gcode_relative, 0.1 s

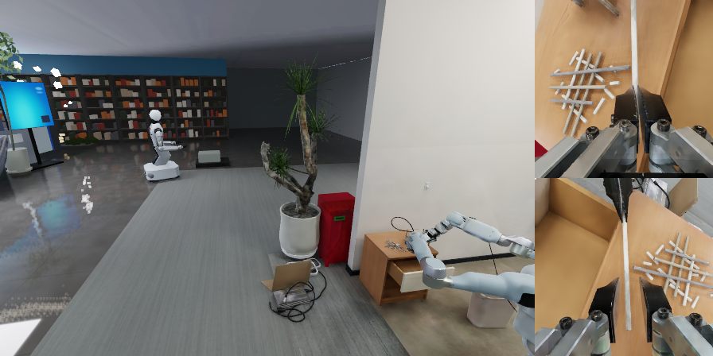R 678 109 457, 16 72 -68, 85 25 46, 18. L 660 197 434, 59 -43 -68, -80 -24 -55, 3. Camera -629 1500 1481, 93 -20 -32, -22 -98 0

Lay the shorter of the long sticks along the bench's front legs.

T1 G91 G1 X2.4 Y0.2 Z-6.4 A0.0 B0.0 C0.0 S18.5
T2 G91 G1 X0.0 Y0.0 Z0.0 A0.0 B0.0 C0.0 S0.0
